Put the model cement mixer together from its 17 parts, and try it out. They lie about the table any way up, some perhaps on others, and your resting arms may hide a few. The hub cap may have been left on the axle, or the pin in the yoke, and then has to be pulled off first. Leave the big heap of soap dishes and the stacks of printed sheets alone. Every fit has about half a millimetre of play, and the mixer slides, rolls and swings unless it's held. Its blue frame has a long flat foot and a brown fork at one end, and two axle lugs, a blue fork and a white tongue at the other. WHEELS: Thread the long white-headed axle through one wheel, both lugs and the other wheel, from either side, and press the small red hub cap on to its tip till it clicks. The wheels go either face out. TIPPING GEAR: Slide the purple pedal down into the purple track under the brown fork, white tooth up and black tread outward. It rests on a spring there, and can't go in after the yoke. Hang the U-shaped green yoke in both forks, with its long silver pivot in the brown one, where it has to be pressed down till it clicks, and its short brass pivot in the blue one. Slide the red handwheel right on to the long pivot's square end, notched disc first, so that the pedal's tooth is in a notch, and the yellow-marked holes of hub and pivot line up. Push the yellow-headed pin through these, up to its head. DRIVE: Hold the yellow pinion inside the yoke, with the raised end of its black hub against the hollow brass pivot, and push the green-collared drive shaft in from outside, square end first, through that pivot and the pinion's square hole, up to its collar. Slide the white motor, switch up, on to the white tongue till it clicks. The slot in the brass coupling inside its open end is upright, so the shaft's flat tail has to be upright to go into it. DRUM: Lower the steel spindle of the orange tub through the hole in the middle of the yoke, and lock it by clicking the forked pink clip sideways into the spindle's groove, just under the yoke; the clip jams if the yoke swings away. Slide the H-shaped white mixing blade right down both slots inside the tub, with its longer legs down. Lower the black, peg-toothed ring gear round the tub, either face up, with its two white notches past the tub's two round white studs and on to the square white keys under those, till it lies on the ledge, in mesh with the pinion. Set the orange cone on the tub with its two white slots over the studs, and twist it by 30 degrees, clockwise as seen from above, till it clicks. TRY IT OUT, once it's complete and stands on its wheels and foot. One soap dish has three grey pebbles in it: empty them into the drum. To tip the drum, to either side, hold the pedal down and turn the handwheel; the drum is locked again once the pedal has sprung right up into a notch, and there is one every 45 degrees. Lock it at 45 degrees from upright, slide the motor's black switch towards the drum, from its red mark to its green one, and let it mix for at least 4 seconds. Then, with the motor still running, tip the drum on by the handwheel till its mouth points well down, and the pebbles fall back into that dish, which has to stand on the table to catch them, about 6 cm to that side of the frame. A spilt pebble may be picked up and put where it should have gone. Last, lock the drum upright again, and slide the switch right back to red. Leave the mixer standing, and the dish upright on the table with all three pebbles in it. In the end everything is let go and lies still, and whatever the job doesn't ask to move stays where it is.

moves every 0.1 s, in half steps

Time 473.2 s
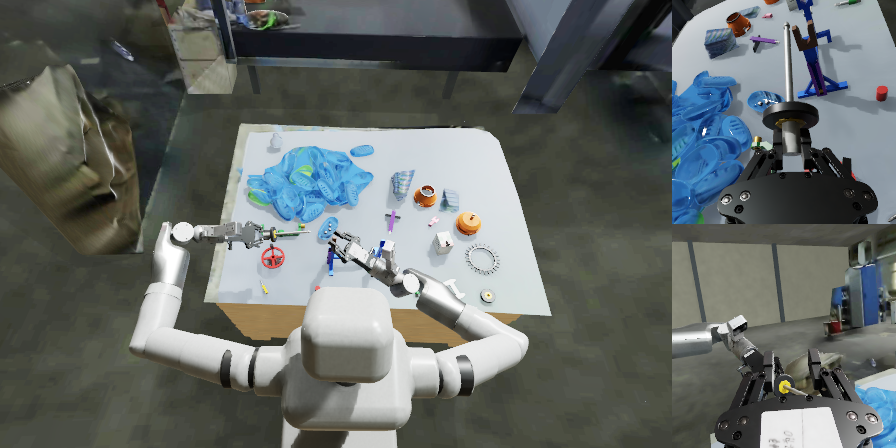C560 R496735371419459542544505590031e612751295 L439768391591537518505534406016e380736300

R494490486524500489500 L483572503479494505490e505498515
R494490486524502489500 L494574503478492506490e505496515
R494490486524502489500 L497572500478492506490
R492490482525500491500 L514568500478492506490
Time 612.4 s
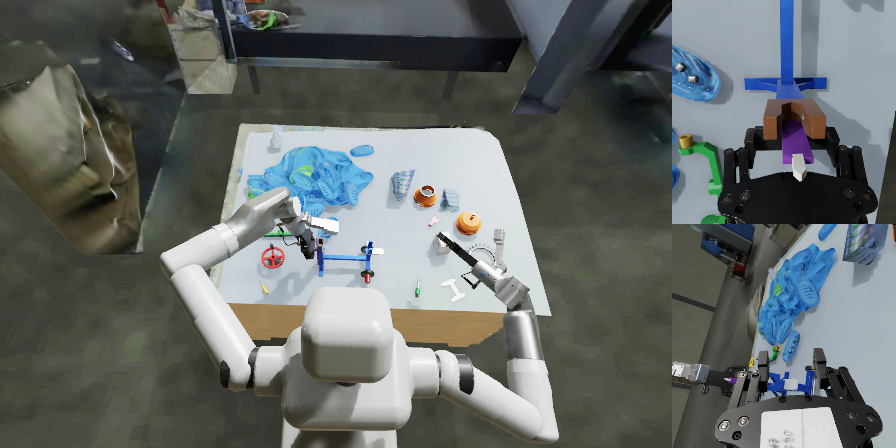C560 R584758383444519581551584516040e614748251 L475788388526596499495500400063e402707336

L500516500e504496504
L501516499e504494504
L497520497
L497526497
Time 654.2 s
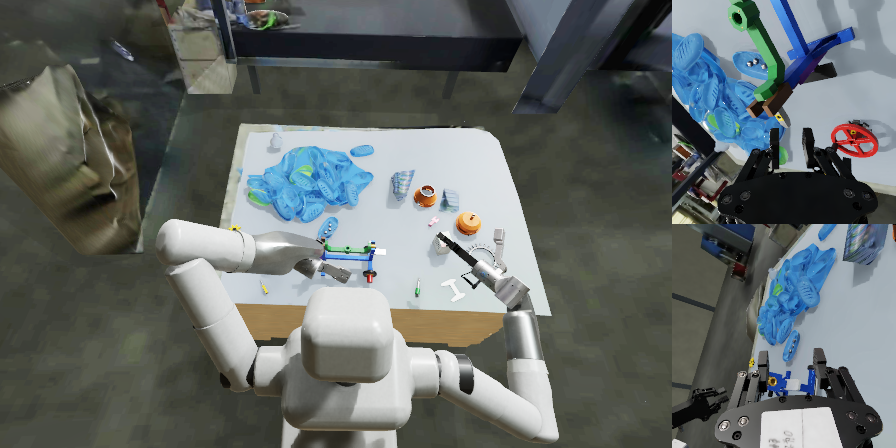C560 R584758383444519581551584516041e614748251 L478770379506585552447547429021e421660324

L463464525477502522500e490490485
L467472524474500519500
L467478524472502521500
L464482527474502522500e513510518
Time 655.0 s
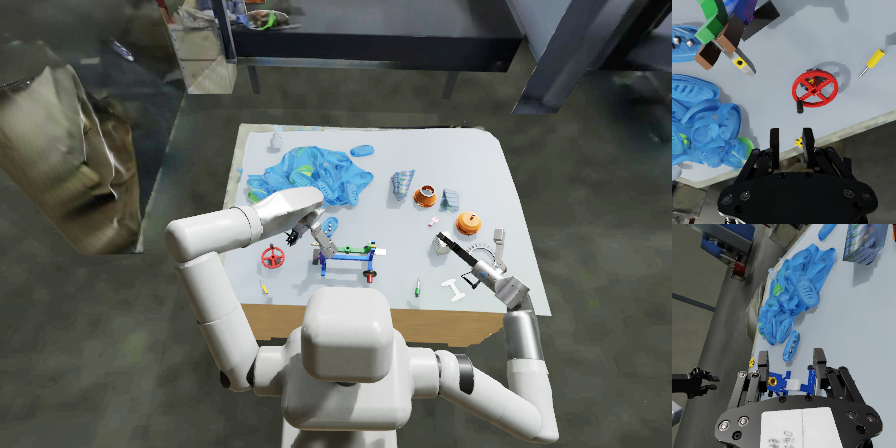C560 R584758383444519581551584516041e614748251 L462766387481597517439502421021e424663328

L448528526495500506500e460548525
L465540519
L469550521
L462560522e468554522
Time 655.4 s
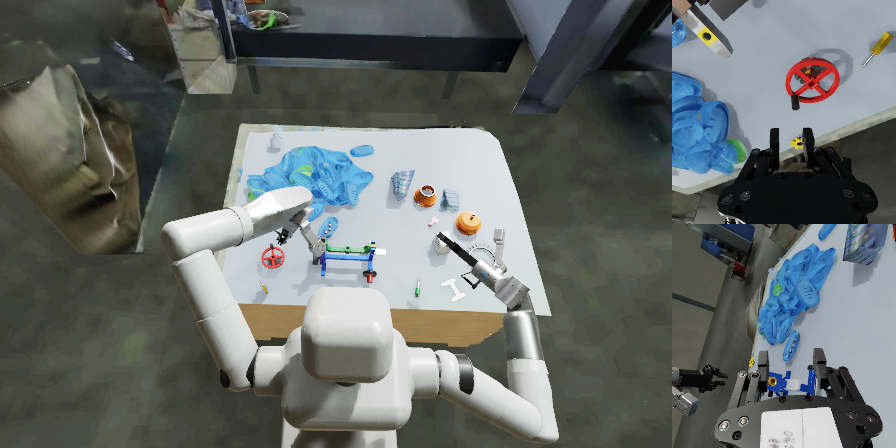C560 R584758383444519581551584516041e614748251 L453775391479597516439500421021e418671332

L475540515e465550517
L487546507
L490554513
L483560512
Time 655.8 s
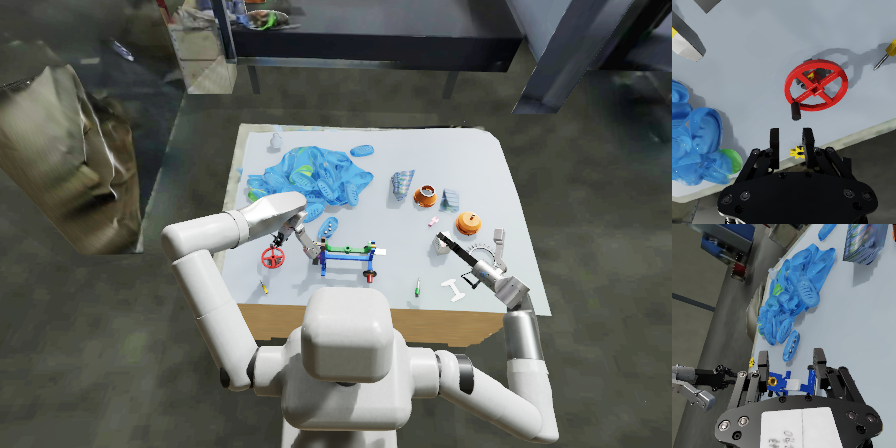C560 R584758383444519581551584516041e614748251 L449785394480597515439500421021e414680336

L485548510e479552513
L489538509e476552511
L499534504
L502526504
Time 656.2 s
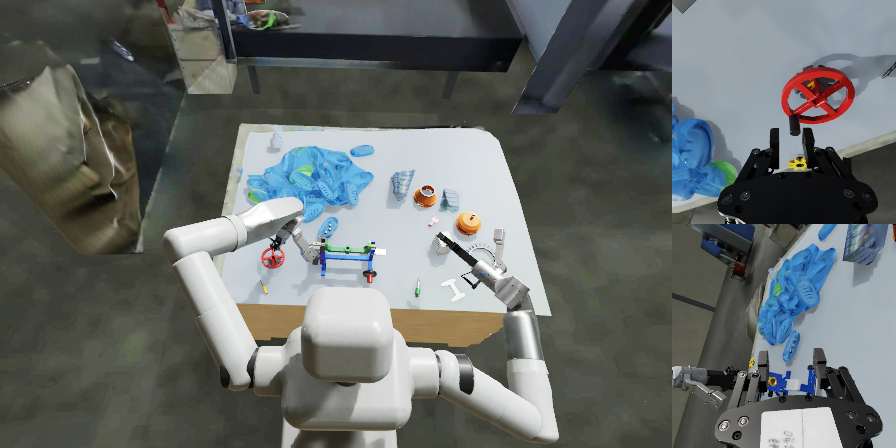C560 R584758383444519581551584516041e614748251 L446793395479597514439499420021e411688338

L502518507
L502514507e492524503
L500514506e489526503
L503514503
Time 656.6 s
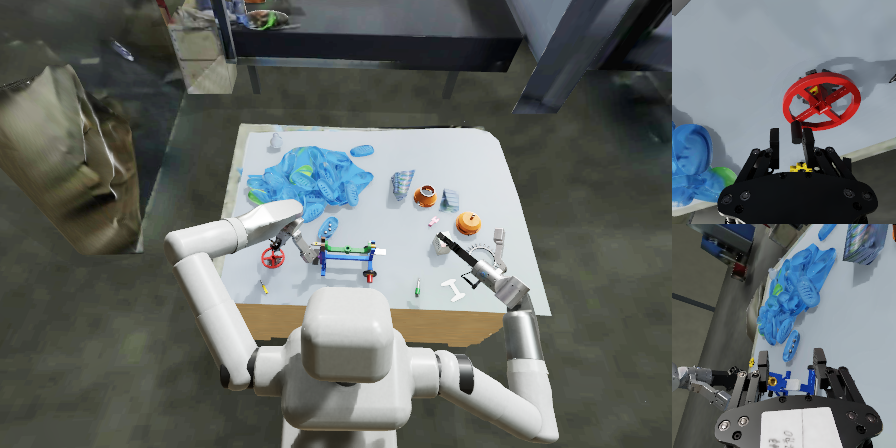C560 R584758383444519581551584516041e614748251 L446796395479597515439499421021e410691338

L502512504
L502510507
L503506506
L504500504
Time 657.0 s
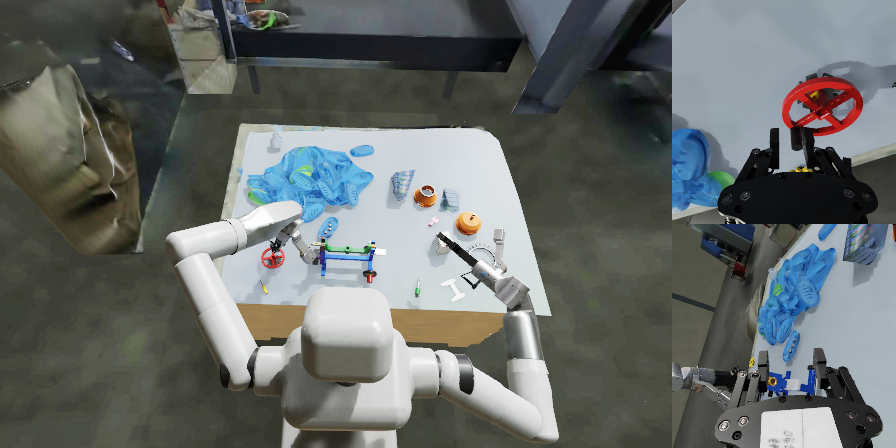C560 R584758383444519581551584516041e614748251 L445798395480597514440499420021e410693339

L504498504
L504498504
L504498504
L504498504
L503498503
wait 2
L497520506
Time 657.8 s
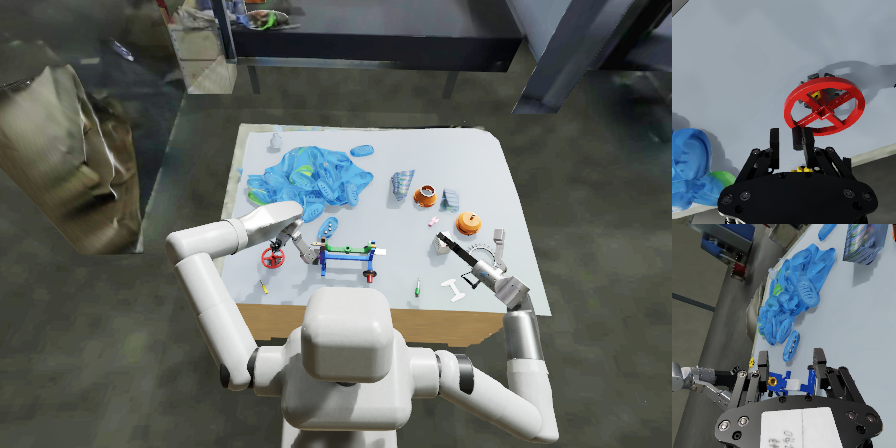C560 R584758383444519581551584516041e614748251 L446799396480597516439500421021e410693339

L495536509
L492538503
L492532503e494532503
L493528504e492534503
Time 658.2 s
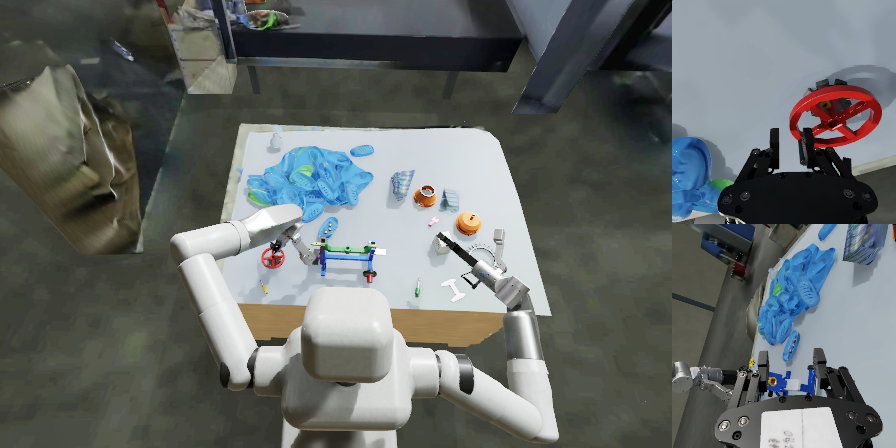C560 R584758383444519581551584516041e614748251 L445805398479596516438500421021e411698340

L496528499
L496522499
L496518502
L496514502
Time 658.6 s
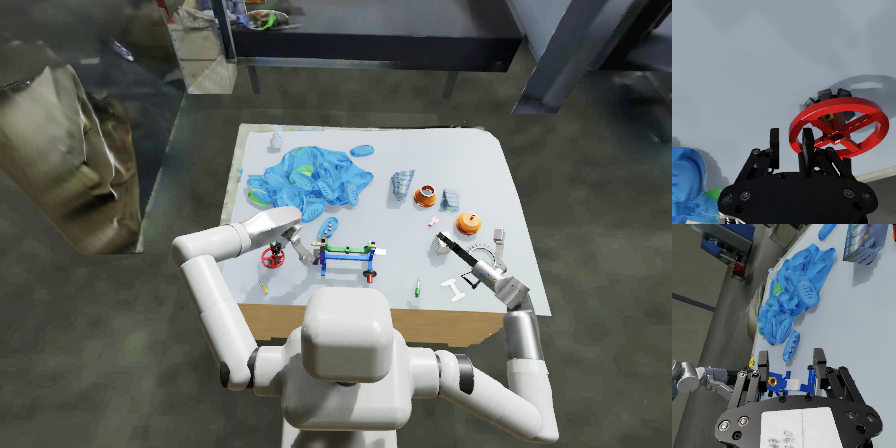C560 R584758383444519581551584516041e614748251 L444808398480597516439500421021e410701341

L497514500
L497514500
L497512500500500500495e494516500
L497508500500500500495e493516499
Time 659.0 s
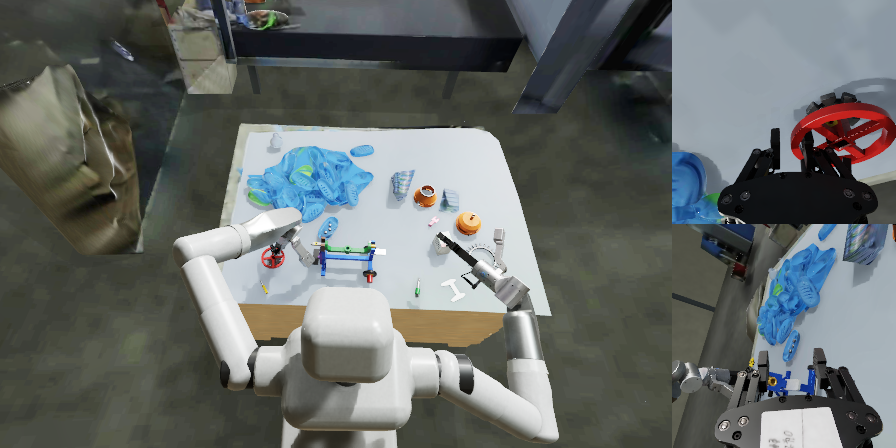C560 R584758383444519581551584516041e614748251 L444810399480597516438500421019e410703341

L497506497499498499495
L496504499500498500495
L496504499499498501495
L497502497499498501495
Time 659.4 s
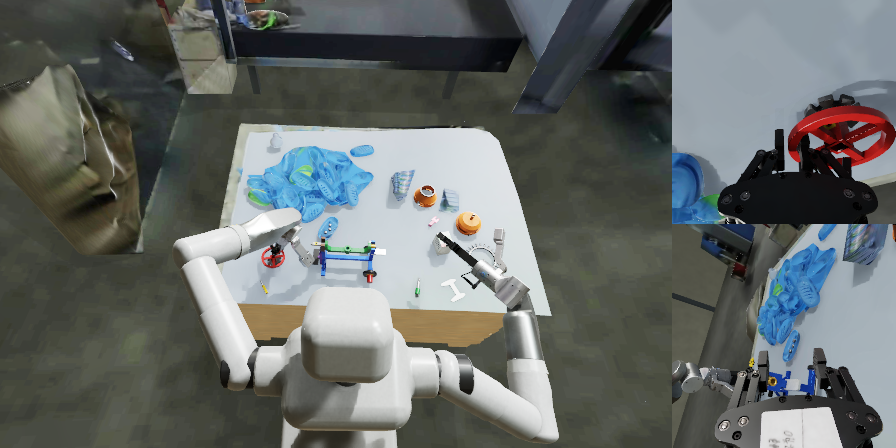C560 R584758383444519581551584516041e614748251 L443811399479597516439500421012e410704341

L500502497500500500495
L500502497499500499495
L499500499499500499495
L499500499500500500495
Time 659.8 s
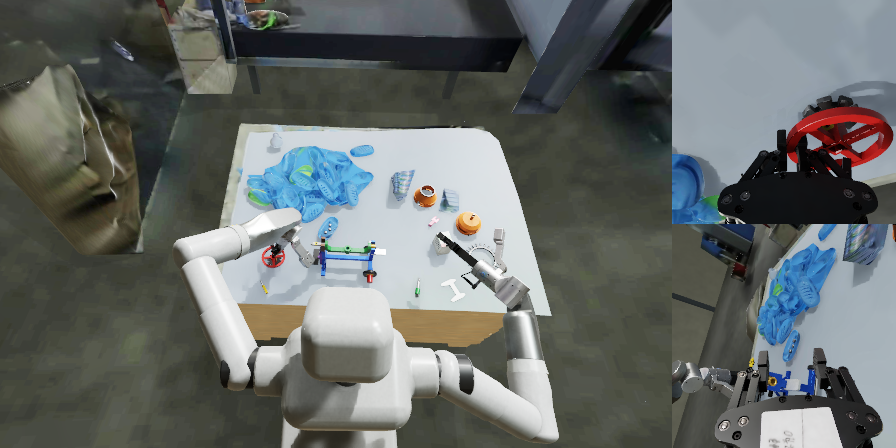C560 R584758383444519581551584516041e614748251 L443811399480597516439500421009e410704341

L499500499500498500495
L499500499500498500508
hold
hold
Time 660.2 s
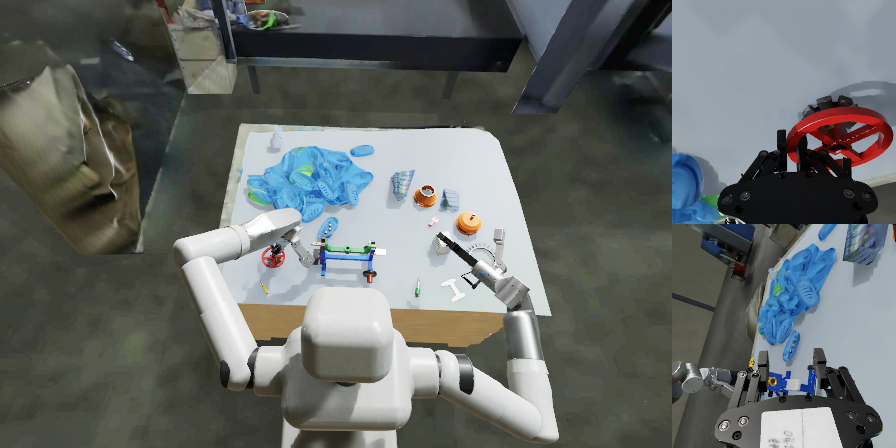C560 R584758383444519581551584516041e614748251 L443811398479597516439500421009e410704341

hold
L499484499
L499466499
L500454503
L500452503
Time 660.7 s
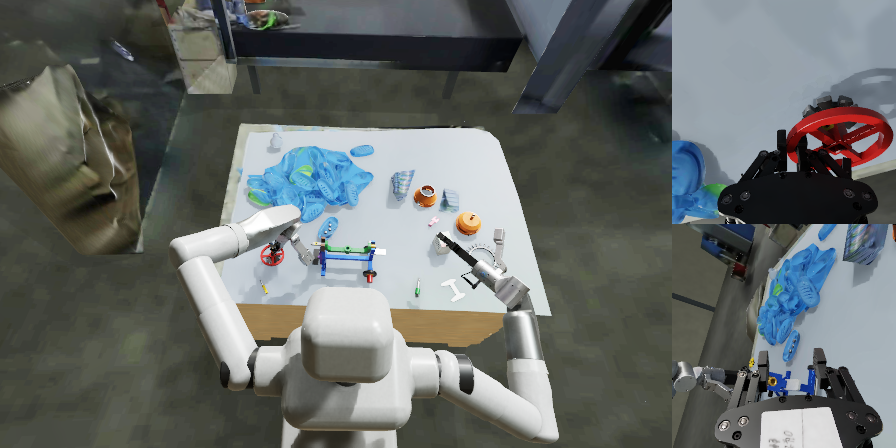C560 R584758383444519581551584516041e614748251 L443805398479597515440500420009e409701340

L500470503
L500488503
hold
hold
R494492500504488490500 L501498499500502486500
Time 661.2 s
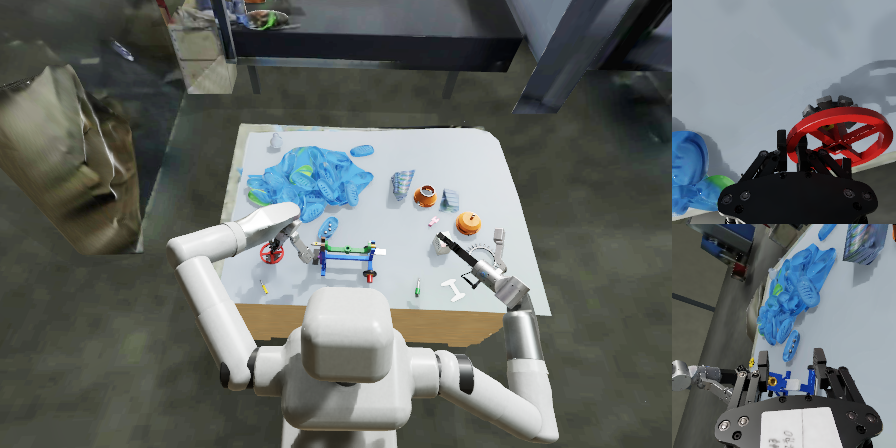C560 R584758383443519580552584518041e615747252 L444803398481597516439501421009e407700338

R490486499508478480500 L503496500501504470500
R483482503509474476491 L501490501502502463500
R473488502506472476491 L504486501502502463500
R462492503506472476494 L507480501502502463500
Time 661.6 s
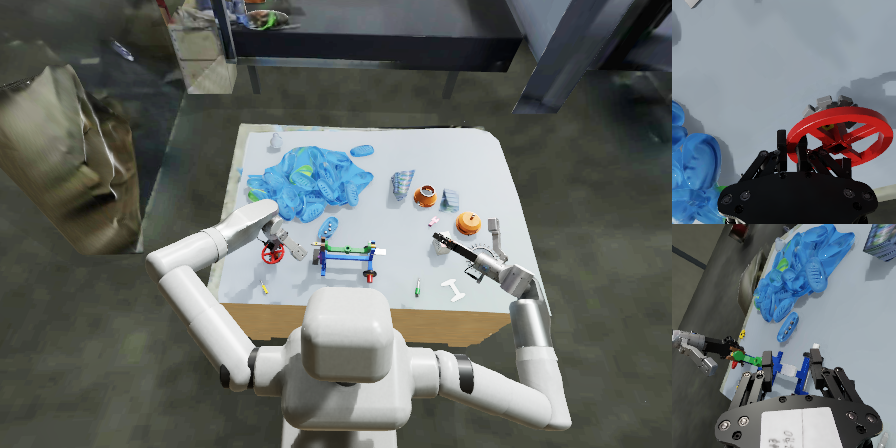C560 R579756383432525569560573533033e620740258 L445800398506598516439517423009e397701331

R455494504508472474500 L507478501502502463500
R446496504509472476500 L508476500502502463500
R442496506508472477500 L508474500502500463500
R435502505506472476500 L510472501500500465500
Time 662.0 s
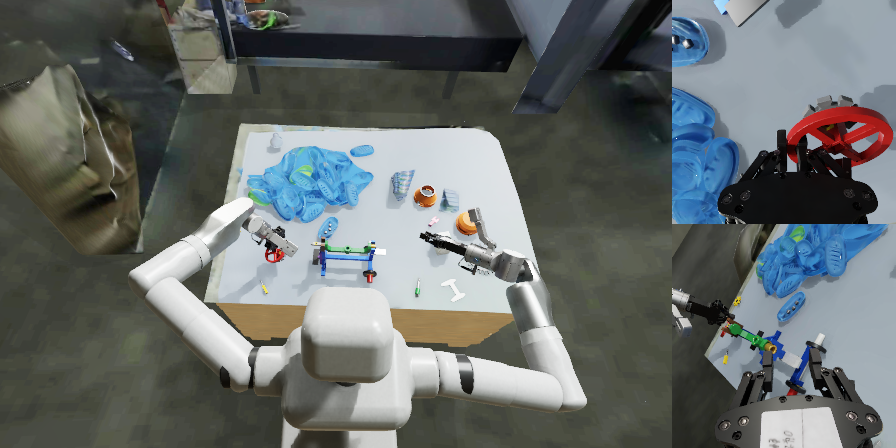C560 R568756383424533557563561548033e625732267 L448795398532593517444533424009e389703324

R432502505508472474500 L513470501502502466500
R427502505509472476500 L514468502503502465500
R422498506511474480500 L513470501502502466500
R444492507508482488500 L506482503501500479500
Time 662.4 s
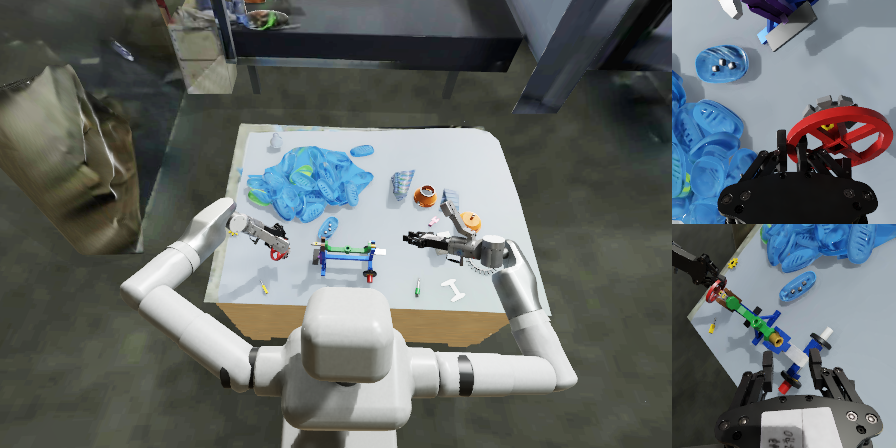C560 R555758384422544545562547562033e624734278 L451789398553583517451546426009e385706319

R445496506507482490500 L509482503501500479500e490520488
R437506506508480483500 L516476501501502473500e490524488
R444502504507482487500 L507482501501500479500
R442500503505482489500 L510482501501500479500
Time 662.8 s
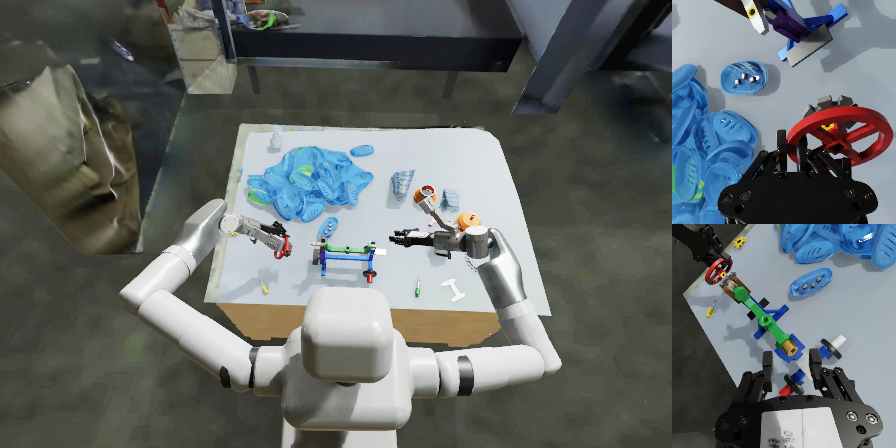C560 R544759385422550537558538572033e621739287 L454784398566573516458554427009e384709317

R437510506505480483500 L517476500502502472500
R442506503507482487500 L510484501499500477500
R444506504507480487500 L508486500499500477500
R438516505507478481500 L517478500502502472500
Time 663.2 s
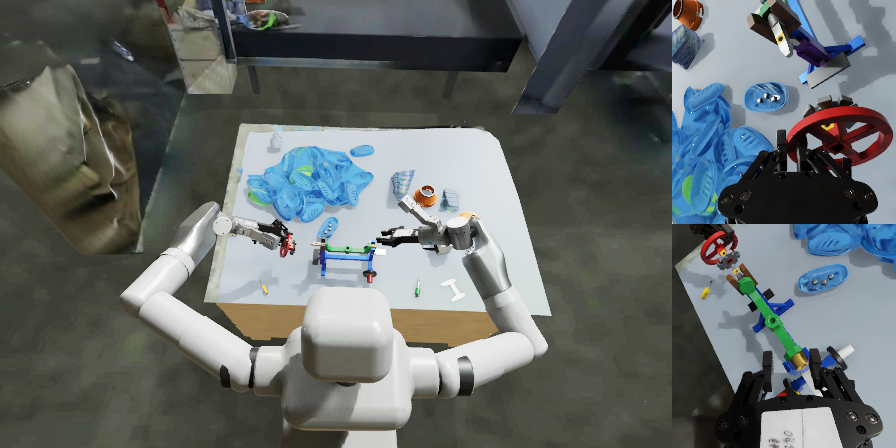C560 R533762386424558528552529580033e617741297 L458779398579560516468561428009e384712317

R442510503504482487500 L513486501501502479500
R445510503505482486500 L513490501499502477500
R441520505507478481500e475480562 L523482499501502470500
R449514501505482489500e482478549 L514492500499500480500
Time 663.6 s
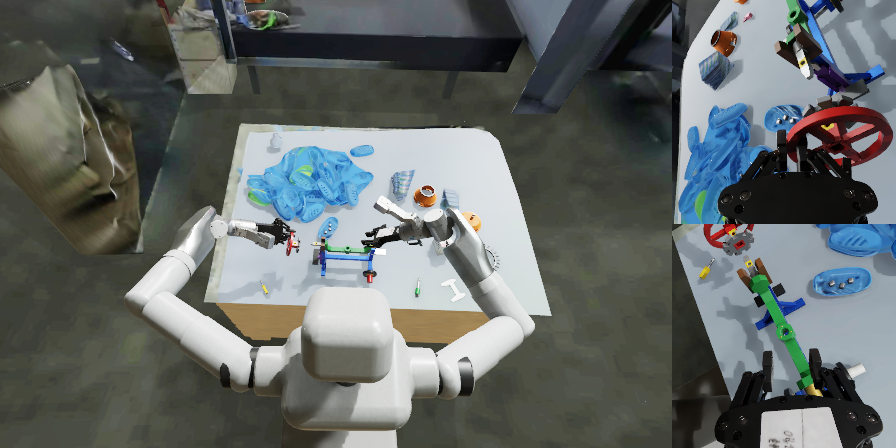C560 R522766386427565520543521588033e612739308 L461776397588545515478567429009e385715318

R453516506507480484500 L516494498501502479500
R446526507506476479500 L523486499502504469500
R453514500504482487500 L516498498499502480500
R459516503505484486500 L514502500499502480500e510540507
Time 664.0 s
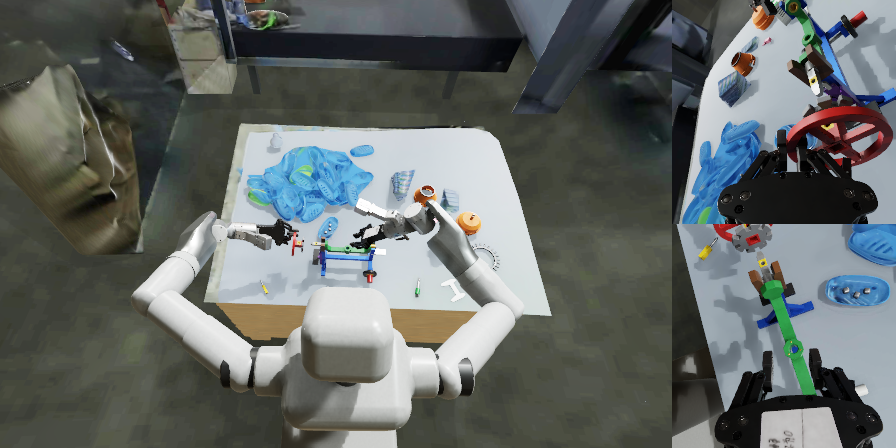C560 R513770387432572514533513594033e606736317 L464774397595529513488570430009e386719320

R462526505507480481500 L521494501501502470500e514550508
R462518500504482487500 L517504500499500477500
R475518504505486489500 L507508498498500493500
R479520505507484487500
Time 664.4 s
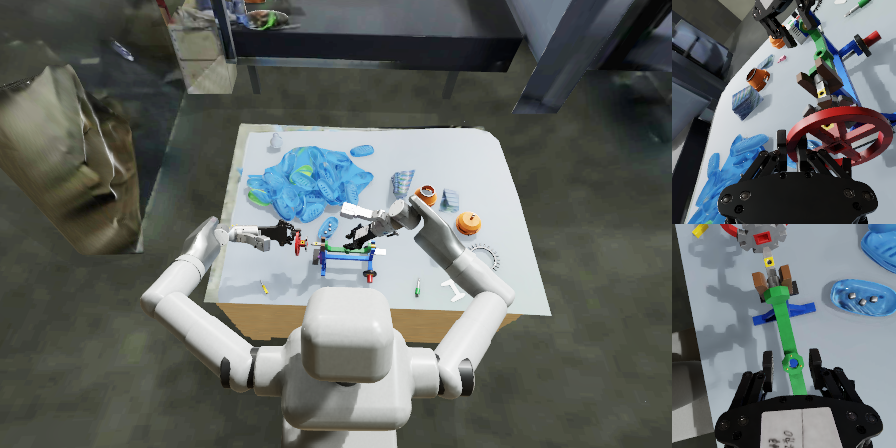C560 R507774387439579509522507597033e601733324 L466773397597518513496571430009e388725321

R476522499504484487500e475474532
R484514502504490490500
R492512503504490490500 Le498516493
R492512503503490491500 Le500518492
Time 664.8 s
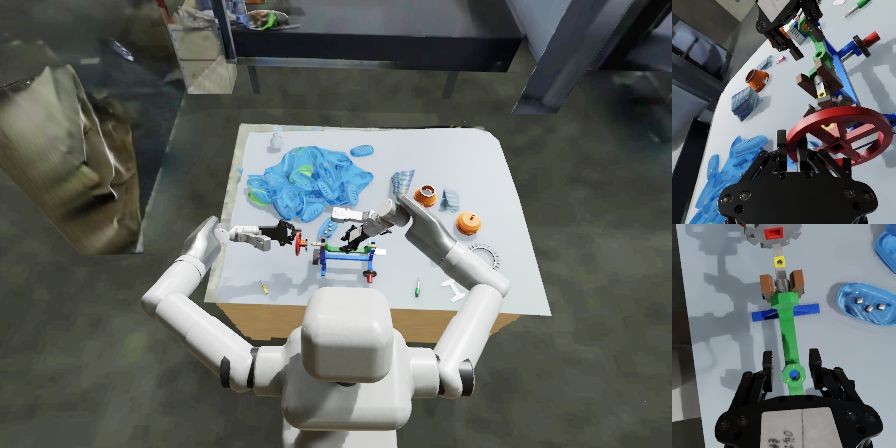C560 R504778387444583506514503599033e598729329 L467773397598518512495571430009e388726321

R492512500501492493500
R493512502501492493500
R493512502503492491500
R493512502504492493500
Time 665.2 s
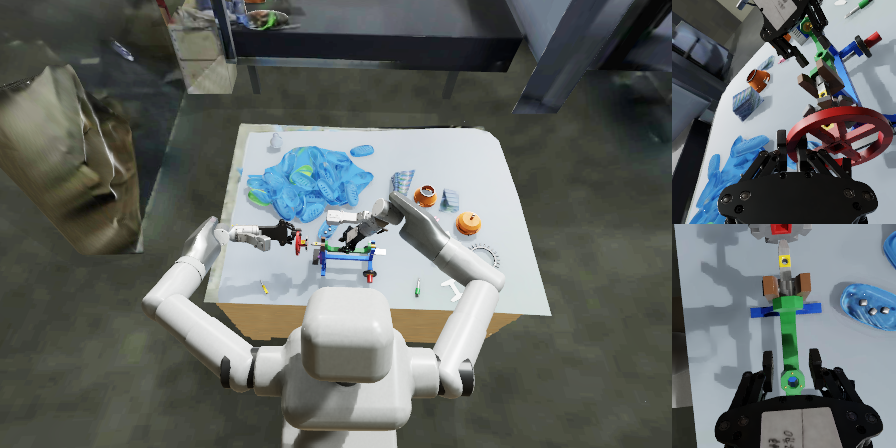C560 R502780387448585504509501600033e595728331 L467773397598518512496571430009e388727320

R494508500501492496500
R500504500 Le498514493
Le500514494
hold
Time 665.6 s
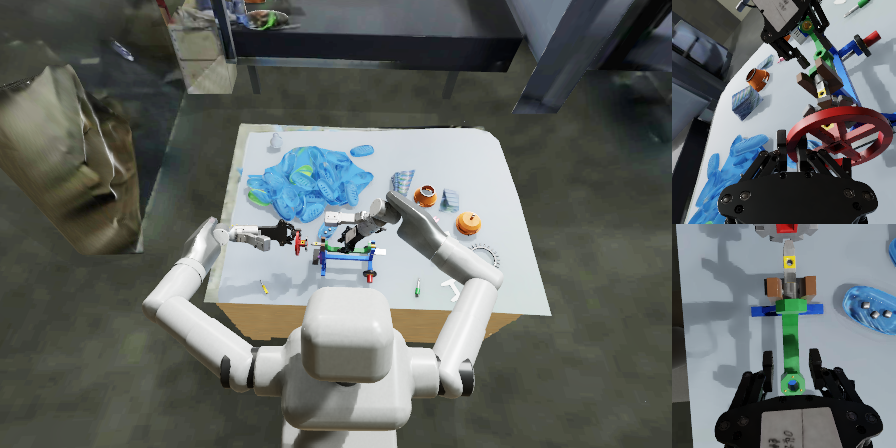C560 R502781387449586503506501600033e593727332 L466773397598518512496571430009e388728319

hold
hold
R492516503501502499500
R485530505
R484530499
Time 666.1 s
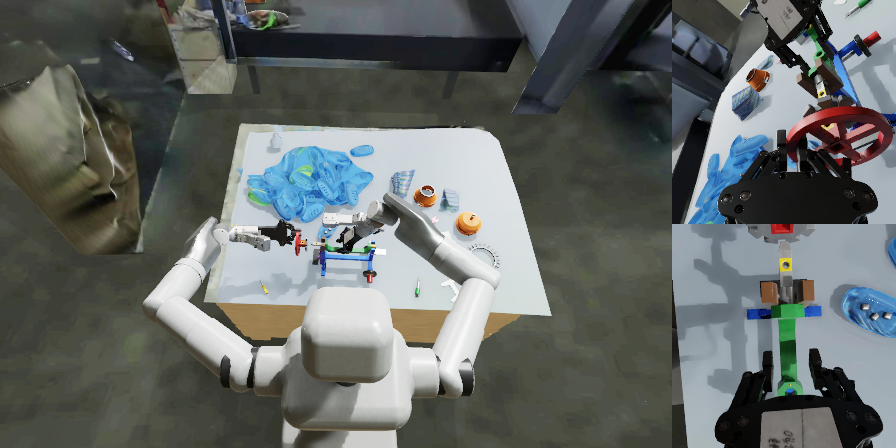C560 R500784388450586504507500600033e592728332 L466773397598518512496571430009e388728319

R489524498
R489520500
R487520499
R490516499
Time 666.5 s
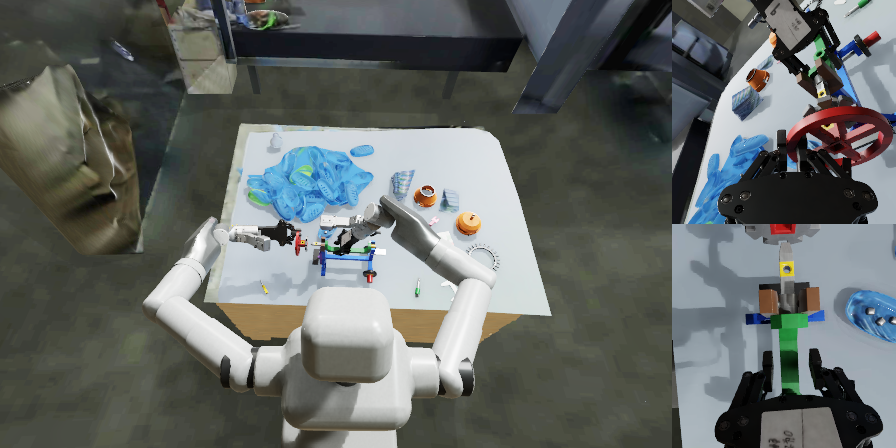C560 R498787388450586504507500600033e590730333 L466773397598518512496571430009e388728319

R491514497
R496510499
R493512499
R494512500
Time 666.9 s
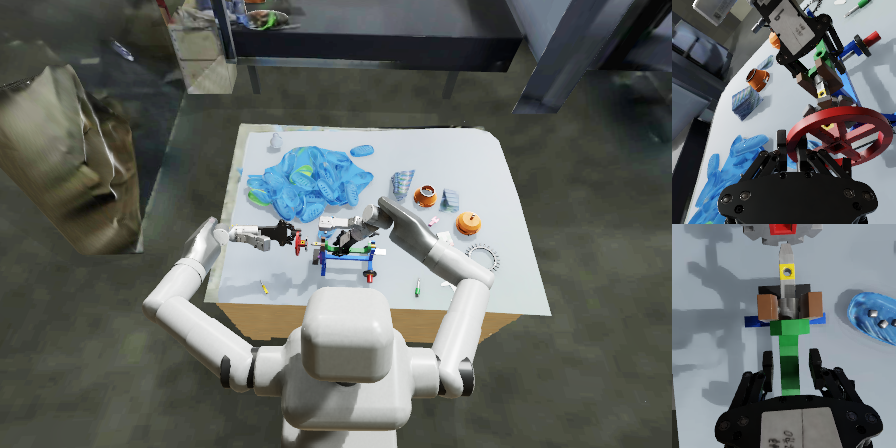C560 R497789388450586504507500600033e590731333 L466773397598518512496571430009e388728319

R494510497500500500492
R496506499500500500492
R496504499500500500487
R497504500500500500491
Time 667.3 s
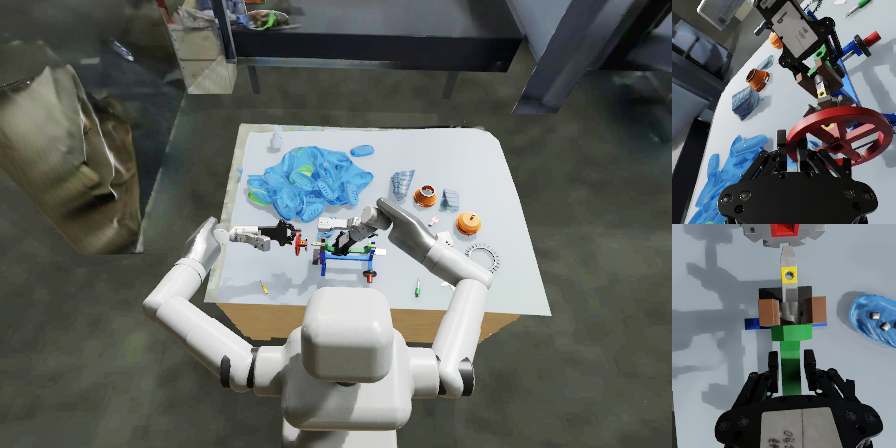C560 R497790388450586504507499600021e589732333 L466773397598518512496571430009e388728319

R500504500500500500485
R499504499500500500489
R499504499500500500492
R499502499500500500493
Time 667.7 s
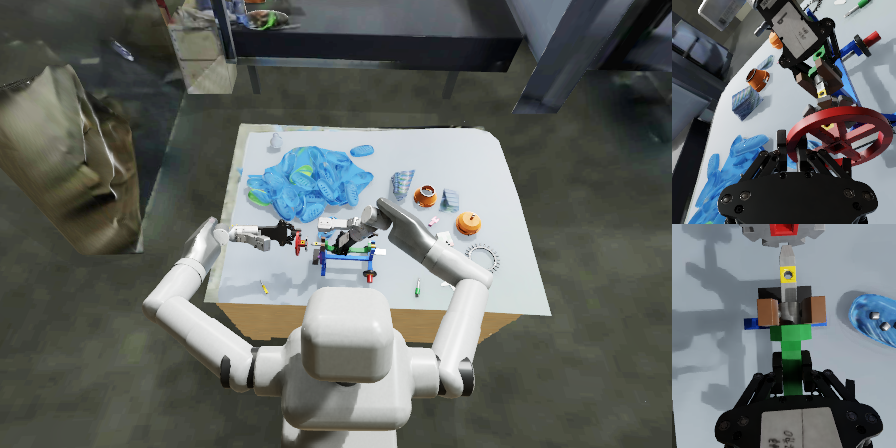C560 R497790388450586504507499600016e589732333 L466773397598518512496571430009e388728319

R499502499500500500493
hold
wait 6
L504500501503500500500
L508500500506498500500
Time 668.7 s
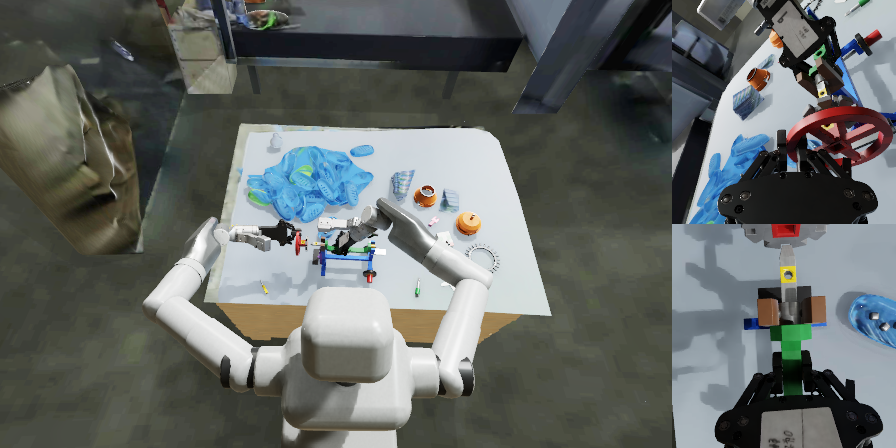C560 R496790388450586504507499600016e589732333 L467773397597518513496572431009e388729319

L513498498
L513498498
L513500498
L514500497e503516497
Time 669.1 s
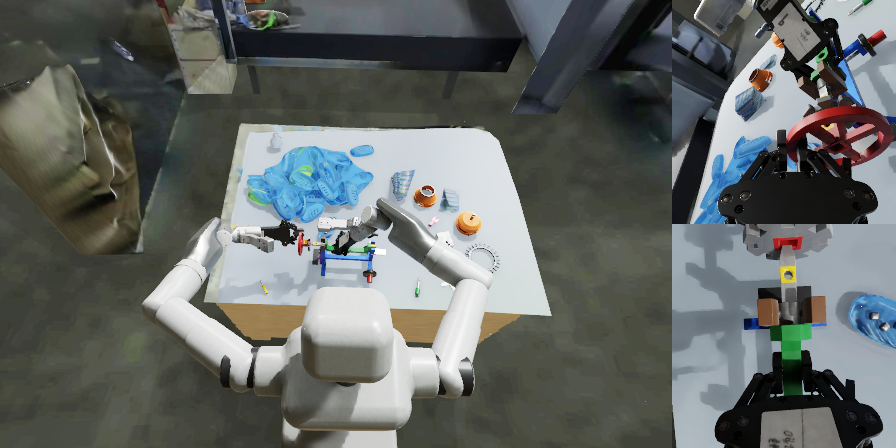C560 R496790388450586504507499600016e589732333 L469773397597518514496573431009e388729318

L516500498e504518496
L516498498
L517500497
L517500497
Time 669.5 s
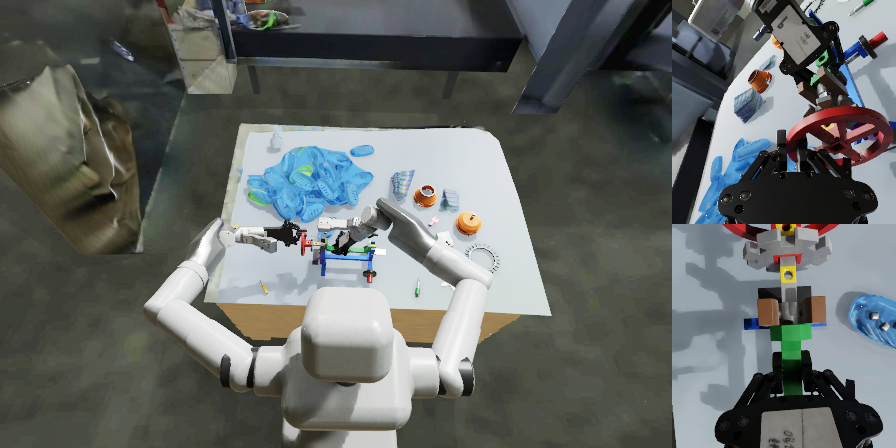C560 R496790388450586504507499600016e589732333 L471774397597518514496573431009e388731318

L517498500
L517498500
L513498498
L507498498e504510498
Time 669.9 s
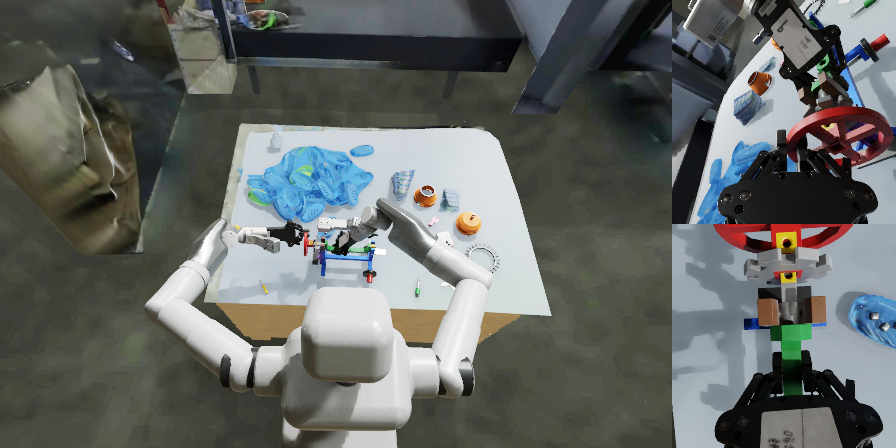C560 R496790388450586504507499600016e589732333 L473774397597518514496573431009e388731318

Le504510498
hold
hold
hold
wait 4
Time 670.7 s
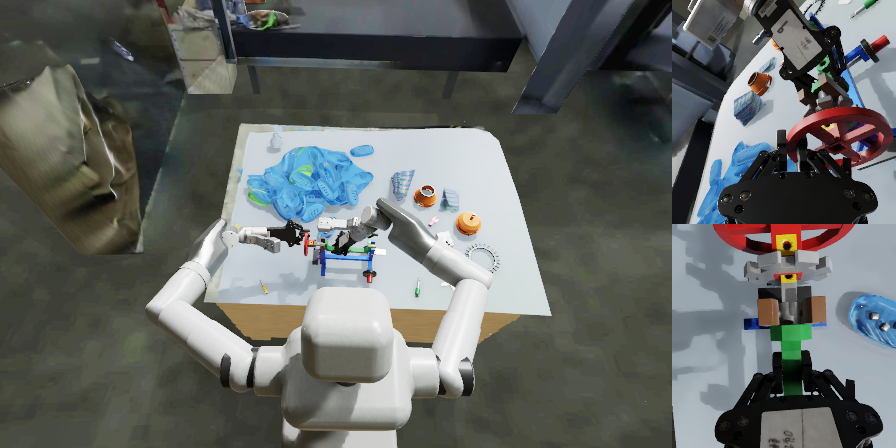C560 R496790388450586504507499600016e589732333 L474773397597518514496573431009e388732318

L497498500501502499514
L496498499501502499510
L494502503499500501506
L496504502
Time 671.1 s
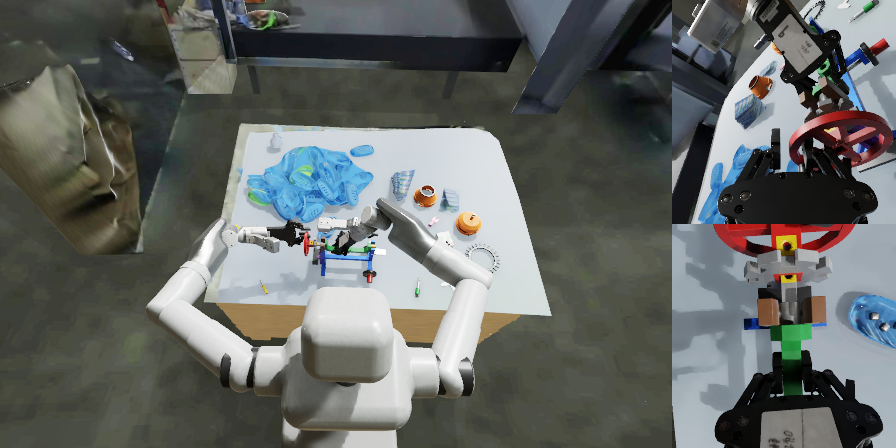C560 R496790388450586504507499600016e589732333 L474773396598517513496573432019e388732318

L496504502
L497506500
L497506500
L497506500
L497506500
L497506500
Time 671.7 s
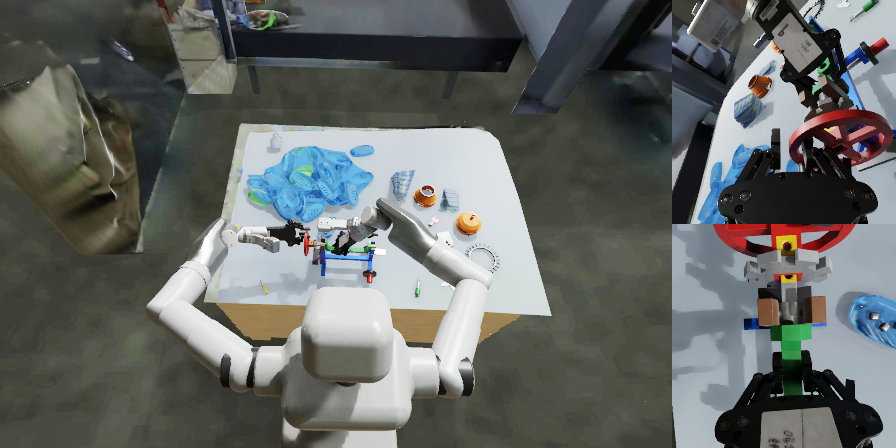C560 R496790388450586504507499600016e589732333 L474773396598518513496573431019e388732318

L497502500
L499502501
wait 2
L473494497
L447488494
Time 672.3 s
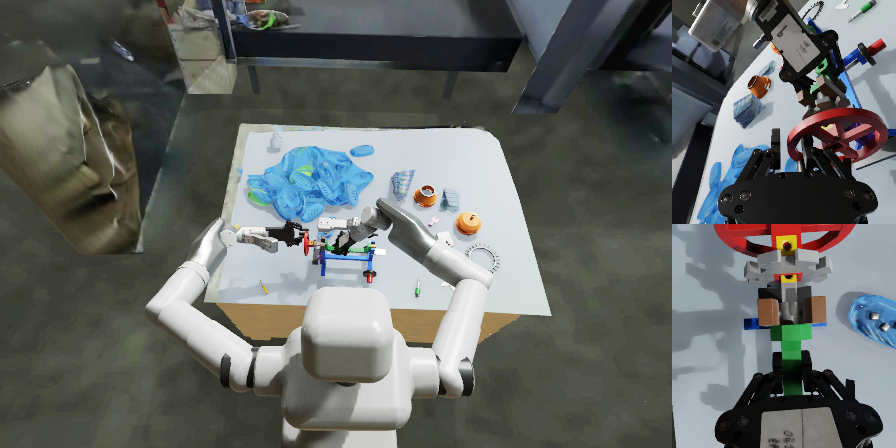C560 R496790388450586504507499600016e589732333 L471772396598517512496572431019e388732317

L449478493486498498495
L467468491470498497495
L487502485466502495495
L497532483472502495495e510524501
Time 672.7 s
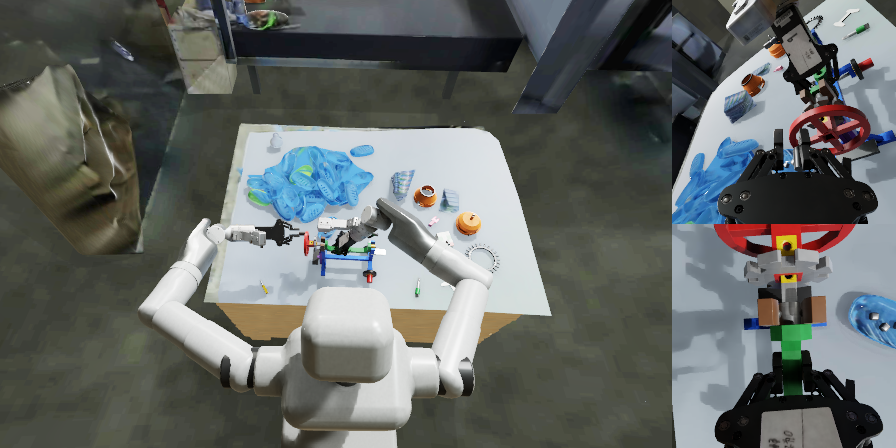C560 R496790388450586504507499600016e589732333 L465770394598516509498558419014e386729316

L502546486477502498495e511530502
L507534493484500496495
L507528498489500498495
L507526496490500499495
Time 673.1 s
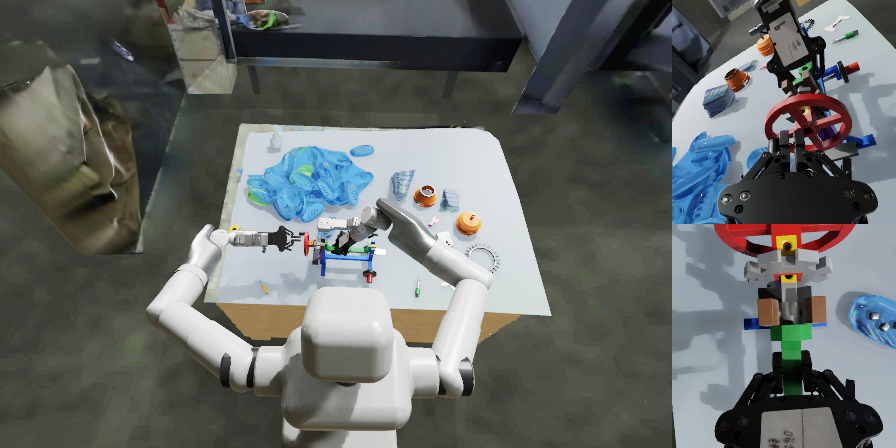C560 R496790388450586504507499600016e589732333 L466777392599515507499549413002e388734317

L504522496493500499500
L504520496493500499500
L504518496
L506516497494500500500
